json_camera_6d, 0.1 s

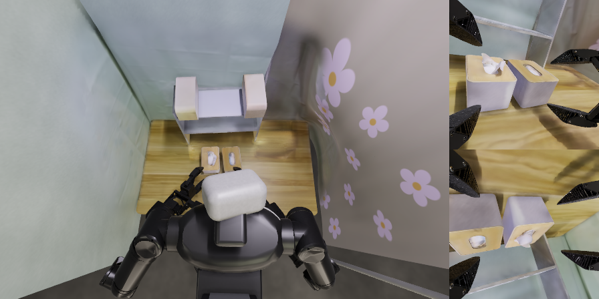R 41 125 1201, -51 -60 61, 6 -73 -68, 92. L -107 124 1183, 55 -57 61, 2 74 67, 92. Camera 1263, -1 -32 -95
{"right": {"position": [0.041, 0.125, 1.201], "rotation": [-0.859, 0.306, -0.410, 0.060, -0.735, -0.675], "gripper": 0.092}, "left": {"position": [-0.107, 0.124, 1.183], "rotation": [0.833, 0.359, -0.422, 0.023, 0.738, 0.674], "gripper": 0.092}}

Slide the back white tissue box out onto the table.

{"done": true}
